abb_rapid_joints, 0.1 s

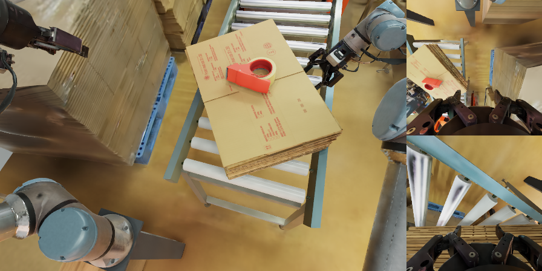R joints 90 -29 49 -88 -56 -128, 749 -122 857, -32 57 -76, -86 -51 -2, 87. L joints 73 -126 112 -102 -83 -15, 372 462 1282, 47 -1 -88, -1 100 -1, 88. Camera 70 -5 1616, 41 26 -87, 29 -95 -15
T_ROB_R: MoveAbsJ [89.8,-28.7,48.9,-87.6,-56.2,-127.7], vmax, fine, tool0;
T_ROB_R: g_MoveTo 87.2;
T_ROB_L: MoveAbsJ [73.0,-126.3,111.5,-102.0,-82.5,-15.0], vmax, fine, tool0;
T_ROB_L: g_MoveTo 87.6;

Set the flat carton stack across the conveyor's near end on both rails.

T_ROB_R: MoveAbsJ [90.1,-28.0,48.4,-87.6,-56.1,-128.5], vmax, fine, tool0;
